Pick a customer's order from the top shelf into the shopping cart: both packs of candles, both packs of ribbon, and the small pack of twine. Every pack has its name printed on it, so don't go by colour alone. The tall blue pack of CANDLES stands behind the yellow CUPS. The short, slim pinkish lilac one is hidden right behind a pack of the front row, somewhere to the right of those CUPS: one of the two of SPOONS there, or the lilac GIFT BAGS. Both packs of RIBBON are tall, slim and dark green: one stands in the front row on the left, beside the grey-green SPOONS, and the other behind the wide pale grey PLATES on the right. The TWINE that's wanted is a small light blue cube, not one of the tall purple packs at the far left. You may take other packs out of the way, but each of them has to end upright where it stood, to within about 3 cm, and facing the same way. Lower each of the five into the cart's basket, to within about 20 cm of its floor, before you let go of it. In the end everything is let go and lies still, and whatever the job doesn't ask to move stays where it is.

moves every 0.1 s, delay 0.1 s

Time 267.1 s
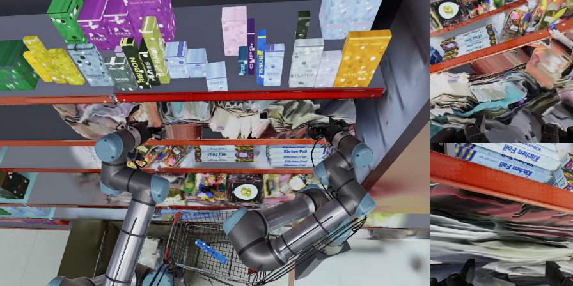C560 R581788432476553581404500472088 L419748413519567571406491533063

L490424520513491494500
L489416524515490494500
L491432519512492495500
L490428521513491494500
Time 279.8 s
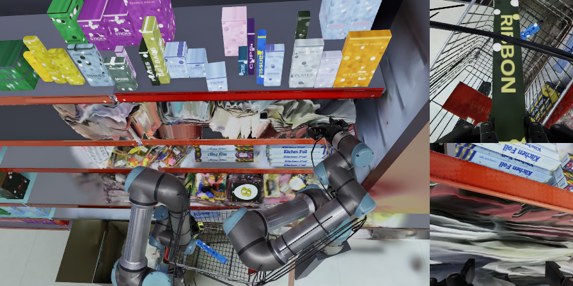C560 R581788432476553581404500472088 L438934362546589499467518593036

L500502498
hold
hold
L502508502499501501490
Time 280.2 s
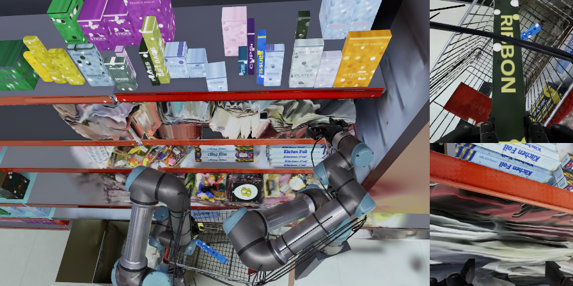C560 R581788432476553581404500472088 L438935361547588499467519592036

L509526506497504504490
L520554511495509507490
L532587513492514512490
L542619511490519516490
L535601508492516514490
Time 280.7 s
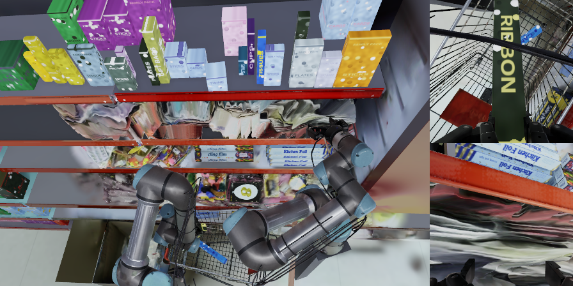C560 R581788432476553581404500472088 L442946363542591493472521594036

L538619501491519516490
L538633491490521519490
L530609490492517515490
L528622482492520517490
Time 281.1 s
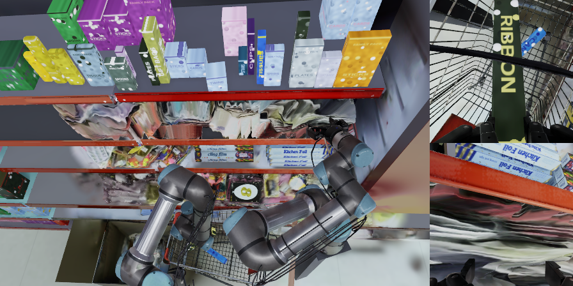C560 R581788432476553581404500472088 L451974364527594480483525595036

L523626474493521518490
L517599478495517515490
L512600473495518515490
L507588473496516514490
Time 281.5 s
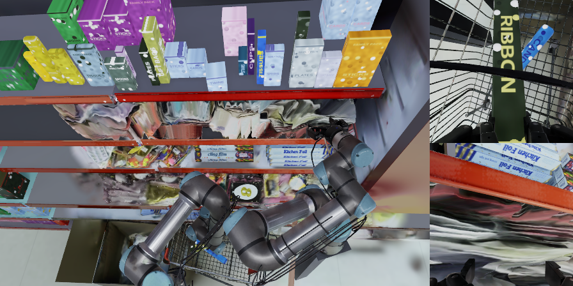C560 R581788432476553581404500472088 L457999359510595471495529595036

L504573477496514511490
L502551483498510508490
L501531490499506505490
L501516495499503503490
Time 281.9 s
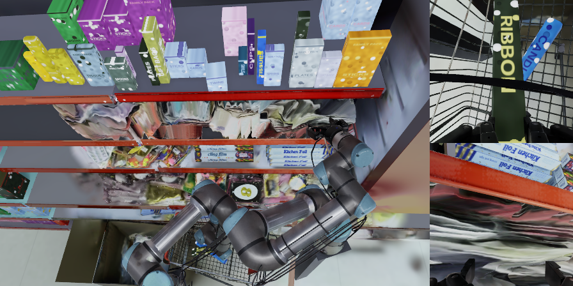C560 R581788432476553581404500472088 L458999353497595468503532595036

L501508498
L501503500
hold
hold
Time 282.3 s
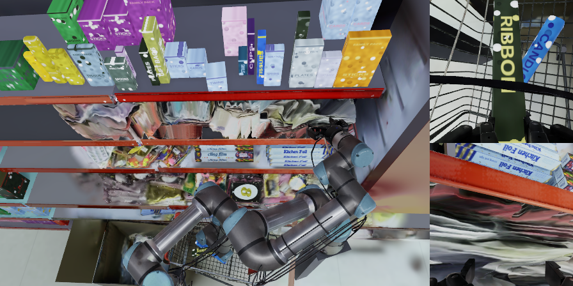C560 R581788432476553581404500472088 L458999352495594467504533594036

hold
hold
hold
hold
L494483503501500496536
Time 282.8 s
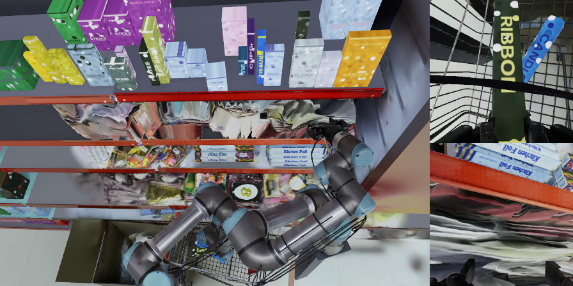C560 R581788432476553581404500472088 L458999352495594467504533594036

L487466506501499493536
L480444510502498490536
L475427514502497488536
L473415517502495488536
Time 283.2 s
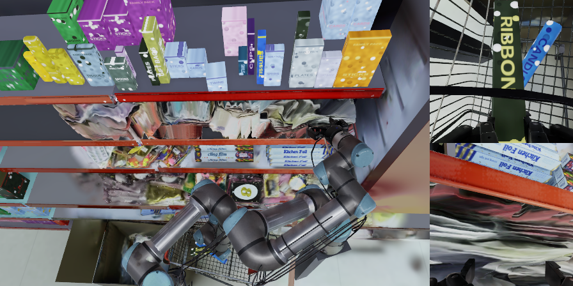C560 R581788432476553581404500472088 L456999353499595468505532595044

L479432514501496491520
L479428515501495491500
L480425516501494492500
L479417518501492492500
